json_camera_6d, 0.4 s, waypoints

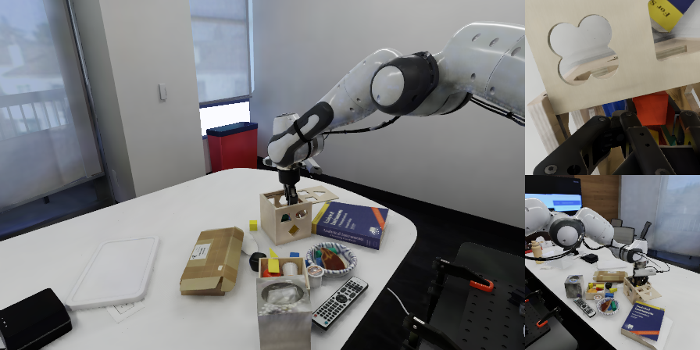R 105 124 1103, 9 92 38, 11 37 -92, 30. Camera 616, -3 -93 -37
{"arm": {"position": [0.105, 0.124, 1.103], "rotation": [0.989, -0.128, 0.071, 0.114, 0.369, -0.922], "gripper": 0.030}}

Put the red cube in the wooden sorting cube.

{"arm": {"position": [0.103, 0.124, 1.106], "rotation": [0.990, -0.131, 0.050, 0.098, 0.392, -0.915], "gripper": 0.045}}
